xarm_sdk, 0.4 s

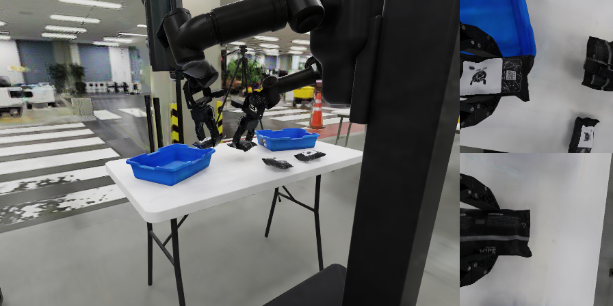R 529 -3 62, 38 5 -93, 15 -99 1, 68. L 429 234 126, 7 -27 -96, -97 -25 0, 58. Camera -535 808 403, 79 -55 -27, -57 -82 0
right.set_servo_cartesian([529.4, -2.7, 61.6, 179.4, -22.3, 9.0])
right.set_gripper_position(563)
left.set_servo_cartesian([428.5, 234.0, 126.4, -179.9, -16.3, -75.3])
left.set_gripper_position(478)

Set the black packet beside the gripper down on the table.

right.set_servo_cartesian([526.5, -0.8, 42.2, 180.0, -22.2, 1.4])
right.set_gripper_position(226)
left.set_servo_cartesian([346.9, 144.6, 96.2, -180.0, -16.3, -85.3])
left.set_gripper_position(142)
